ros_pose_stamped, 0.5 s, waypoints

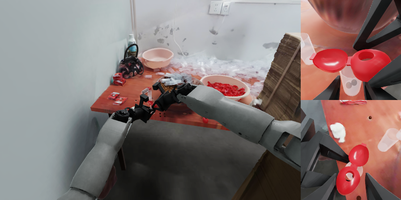R 798 32 67, 40 64 -65, 85 -53 1, 39. L 807 51 25, 66 -68 -32, -72 -69 -1, 31. Base. Camera 151 58 563, 81 0 -58, -1 -100 -1
right_pose: {position: {x: 0.7981, y: 0.0321, z: 0.0672}, orientation: {x: -0.793, y: -0.444, z: -0.366, w: 0.199}}
right_gripper: {position: 0.0388}
left_pose: {position: {x: 0.8072, y: 0.0514, z: 0.0249}, orientation: {x: 0.747, y: -0.320, z: 0.537, w: 0.225}}
left_gripper: {position: 0.0314}
base: {forward: 0.0000, left: 0.0000, turn_left: 0.000}

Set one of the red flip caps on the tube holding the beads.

right_pose: {position: {x: 0.7920, y: 0.0259, z: 0.0719}, orientation: {x: -0.796, y: -0.445, z: -0.360, w: 0.199}}
right_gripper: {position: 0.0459}
left_pose: {position: {x: 0.7998, y: 0.0486, z: 0.0237}, orientation: {x: 0.747, y: -0.322, z: 0.535, w: 0.227}}
left_gripper: {position: 0.0459}
